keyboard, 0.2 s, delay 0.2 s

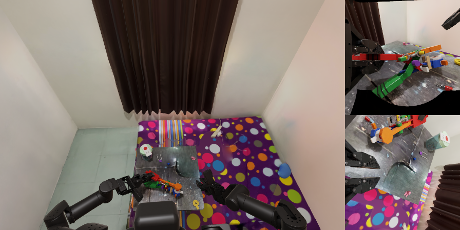R 213 1182 428, -33 76 56, 87 1 50, 21. L -113 1228 476, 71 52 47, -38 85 -36, 16. Camera 1335, 2 76 65, 100 -2 0

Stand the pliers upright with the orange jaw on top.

R> x1 L> d2 f1 s3 i6 e2 l1 x16
